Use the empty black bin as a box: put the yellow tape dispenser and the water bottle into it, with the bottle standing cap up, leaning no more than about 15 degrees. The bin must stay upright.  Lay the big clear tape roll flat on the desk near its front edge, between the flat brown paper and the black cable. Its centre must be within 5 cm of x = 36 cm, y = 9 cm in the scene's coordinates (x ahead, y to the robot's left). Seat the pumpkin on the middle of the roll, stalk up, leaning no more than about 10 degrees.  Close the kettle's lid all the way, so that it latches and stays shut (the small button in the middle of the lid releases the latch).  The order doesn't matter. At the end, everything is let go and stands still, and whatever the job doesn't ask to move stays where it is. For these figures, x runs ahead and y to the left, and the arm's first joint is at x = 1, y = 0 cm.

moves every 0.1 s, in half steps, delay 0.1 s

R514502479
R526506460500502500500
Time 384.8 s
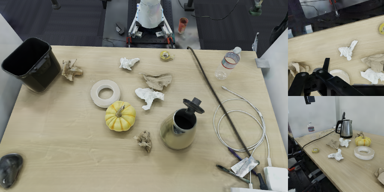C564 R486613416499600497596500473088e517554534

R554510419500506500486
R576514384501510499486
R592516358501514499473
R598516342504516499483
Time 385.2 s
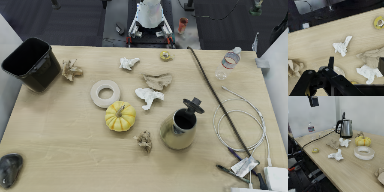C564 R493615407498600495596500471074e516549528

R599516332506518497469
R600516330506518497478
R600516327504520496472
R603516327504522496481
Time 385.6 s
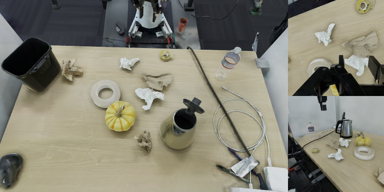C564 R508618386498600496593501463044e515540508

R604516326504522496469
R605516327504522496476
R606516324504520496474
R606516324504520496484
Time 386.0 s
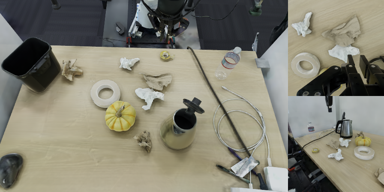C564 R522621364498600498589501454012e515536484

R604516323503520497492
R601516323503520497500
R597516330504518499500
R592516336506516500500
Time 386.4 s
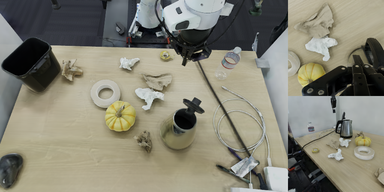C564 R540625338501600498584498446000e516540457

R574510364505512503500
R560506387505510503500
R535498425504508502500
R517492456504506502500
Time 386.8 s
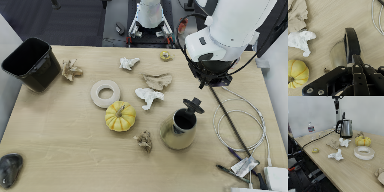C564 R549628323501600499582499442000e518548440

R504488478
R499484490
R499484496
R499488499
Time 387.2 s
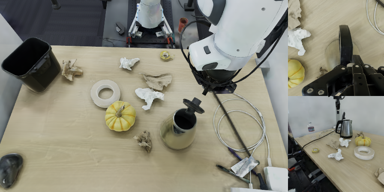C564 R551628319502600500581499441000e519551435

R500492497
hold
hold
hold
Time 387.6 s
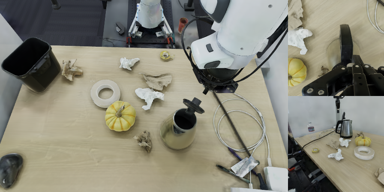C564 R551626319500600500580500440000e519551434

hold
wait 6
R482508486
R465516467
R442526439
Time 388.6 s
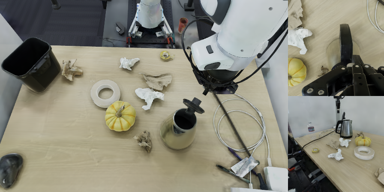C564 R550627318500600501580501440000e519553433

R424532415
R419542401499496499500
R419550395
R437566412
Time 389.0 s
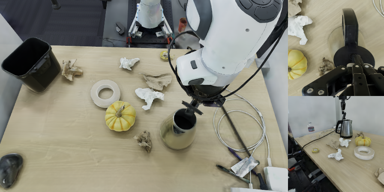C564 R541631308500600500579500439000e517558427

R451578428
R470576452
R483566467
R491548475497494500500
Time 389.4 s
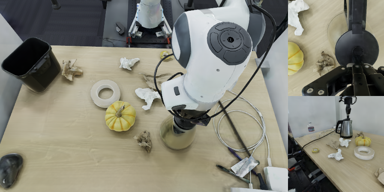C564 R534641300500600502579501439000e516567419

R495536480496494498500
R495532483496494498500
R495532483496496498500
R495532483496496498500
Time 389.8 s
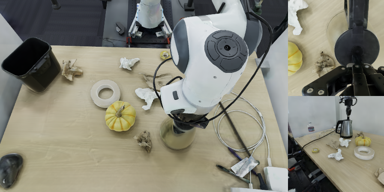C564 R534643300500600502580501440000e516568417

R495532483496496498500
R495532483496496498500
R495532483496496498500
R495532486
R495532491
R499530499
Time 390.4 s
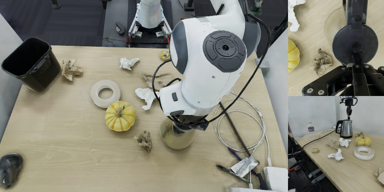C564 R533643298500600499580500441000e516568417

R500530503
R501528504
R501528504
R501528504
R501528504
R501528504
R501528504
R501528504
R501528504
R503504506
R503478506
R501456526504506499500
R502432547504512499500
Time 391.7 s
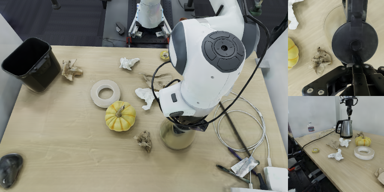C564 R533643297500600498581499441000e515567418

R500426599504524499516
R499422649504534499516
R498436690503542500526
R496456716501548501517
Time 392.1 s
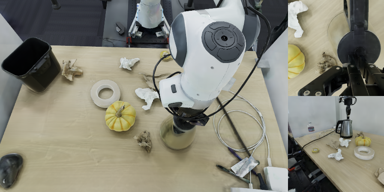C564 R533640306500600500574500432016e515560425

R492486730500554500527
R490514740500558500520
R489538742503560500525
R492550736500560500516
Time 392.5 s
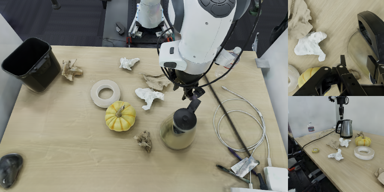C564 R533643331500600501554501416043e515545445

R493548722497562500527
R496546711496562498520
R498546704494560500519
R498548698494560500510
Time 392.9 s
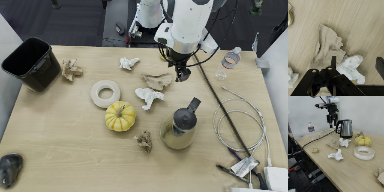C564 R532654355500600503532502405069e515538461

R498550693494556500508
R500552688494554500500
R500548680493548501500
R500544670493544501500
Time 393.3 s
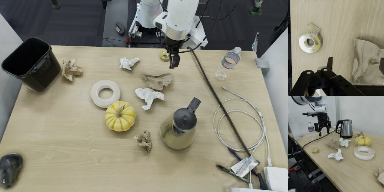C564 R532667381500600503507503400078e515536476

R498526642493536501500
R497512613493528501500
R499494571493520501500
R501484540493512501500
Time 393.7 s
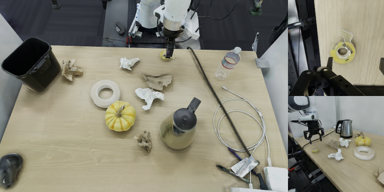C564 R531675401500600503491503400078e516535489

R502480520493510501500
R505480512494508500500
R507482510494506500500
R507484510494506500500
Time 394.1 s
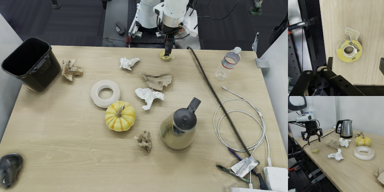C564 R531674402500600502489502401078e516536493

R505484509496504501500
R503486506
R501490504
R498496504
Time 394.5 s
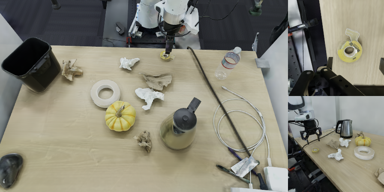C564 R532673403500600499487499401078e516536496

hold
hold
hold
hold
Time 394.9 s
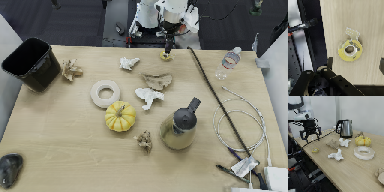C564 R531672404499600499487499401078e516537498

hold
hold
R502500496
R502500496
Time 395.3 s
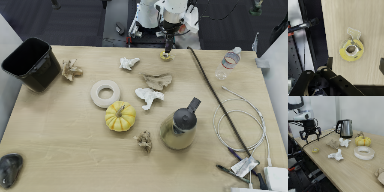C564 R531672404499600499487499401078e516537497

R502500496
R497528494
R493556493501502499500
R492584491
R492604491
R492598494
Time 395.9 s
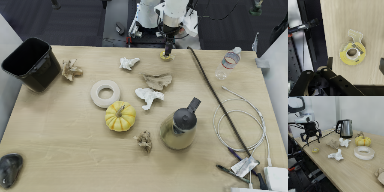C564 R532680404500600501487501401078e516536489

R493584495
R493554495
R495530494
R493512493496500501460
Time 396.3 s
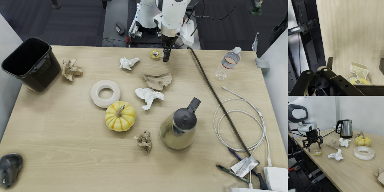C564 R531689405501600503486503401078e517536476

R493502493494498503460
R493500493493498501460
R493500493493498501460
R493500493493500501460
